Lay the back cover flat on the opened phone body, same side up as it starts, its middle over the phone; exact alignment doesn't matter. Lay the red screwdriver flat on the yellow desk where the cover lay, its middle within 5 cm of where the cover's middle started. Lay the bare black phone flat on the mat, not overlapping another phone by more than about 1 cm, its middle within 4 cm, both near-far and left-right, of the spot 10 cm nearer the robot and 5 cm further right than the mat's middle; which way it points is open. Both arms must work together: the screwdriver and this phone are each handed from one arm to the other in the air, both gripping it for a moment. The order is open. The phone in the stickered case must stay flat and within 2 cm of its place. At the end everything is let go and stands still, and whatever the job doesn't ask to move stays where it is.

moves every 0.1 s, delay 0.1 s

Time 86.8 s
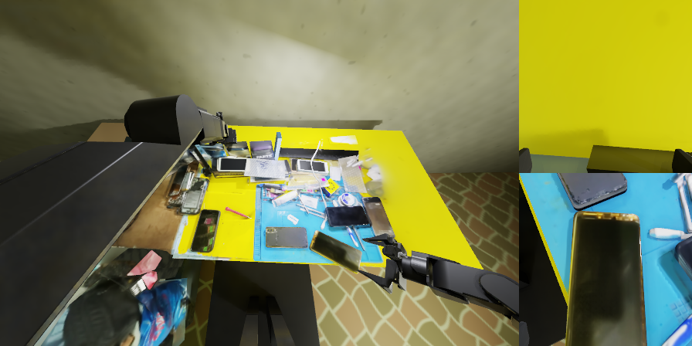C560 R585635255441575530545500589094e639547192 L460648384493589546599501513082e450552308

L506471519504501500500
L505468521504501500500
L507467522505502500500
L507466524506501500500
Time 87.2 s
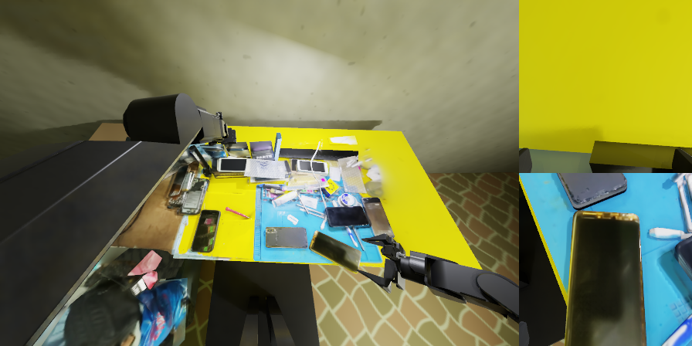C560 R585636256441575530545500589094e639548192 L459648384493589545599501513082e450552308

L507465524505501500500
L508467524505501499500
L508470523506502499500
L507473521506501500500
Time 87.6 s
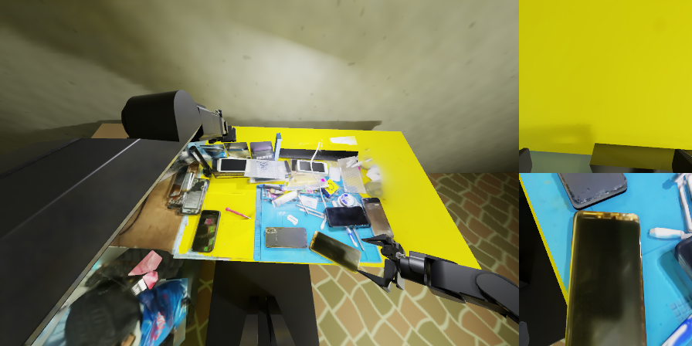C560 R585637256441575530545500590094e639548193 L459646385493589545599501513082e450551309

L506473520505501500500
L507474519505501500500
L507473520505501500500
L507477517505501499500
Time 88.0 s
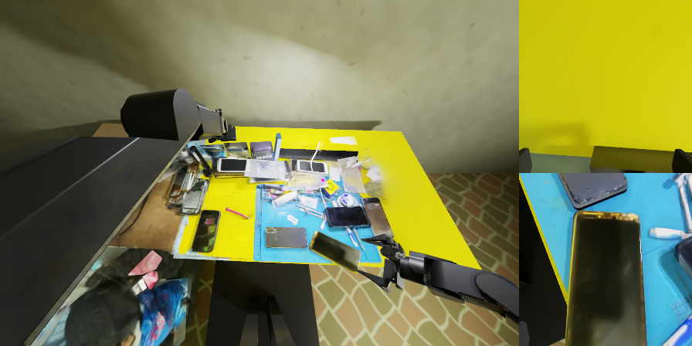C560 R585637256441575530545500590094e639548193 L459644387493589546599501513082e450550309

L507487510503501500500
L505495503
L505497501
L505497502
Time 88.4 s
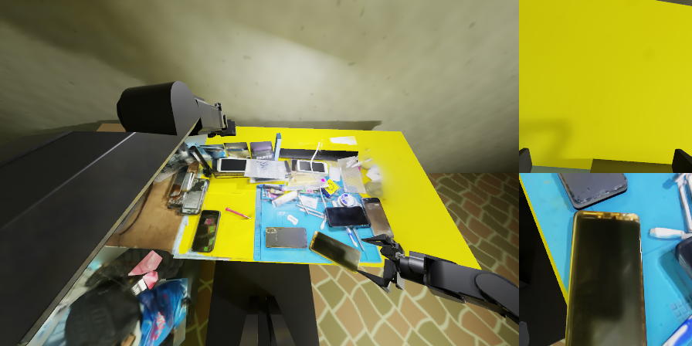C560 R585637256441575530545500590094e639548193 L459640390493587548599501513082e450548310

L505497502
L504497502
L502497501
L500497502
